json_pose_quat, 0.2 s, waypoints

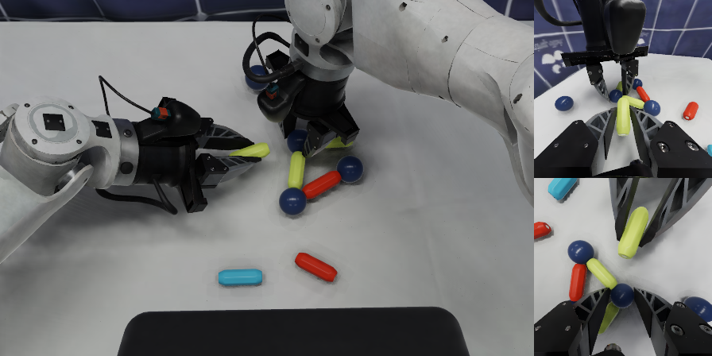R 494 -22 26, -13 16 -98, 77 64 1, 34. L 452 48 58, 25 -83 -49, -96 -29 0, 19. Camera 4 3 854, 46 2 -89, 1 -100 -2
{"right": {"position": [0.494, -0.022, 0.026], "rotation": [0.092, -0.422, -0.901, -0.047], "gripper": 0.034}, "left": {"position": [0.452, 0.048, 0.058], "rotation": [0.301, 0.694, -0.513, 0.405], "gripper": 0.019}}

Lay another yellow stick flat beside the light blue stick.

{"right": {"position": [0.492, -0.023, 0.025], "rotation": [0.092, -0.422, -0.901, -0.045], "gripper": 0.022}, "left": {"position": [0.443, 0.057, 0.061], "rotation": [0.306, 0.687, -0.522, 0.401], "gripper": 0.006}}
